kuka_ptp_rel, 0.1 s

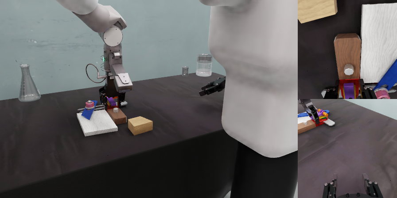R joints 34 78 -79 -119 55 -3 -5, 397 -151 71, 62 62 -47, 70 -71 0, 54. L joints -96 27 127 -75 28 -37 -39, 510 166 26, 17 -1 -98, 8 100 1, 42. Camera -321 454 366, 83 -44 -34, -46 -89 0

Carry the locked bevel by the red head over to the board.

R: GRIP(54.7)
L: GRIP(55.4)
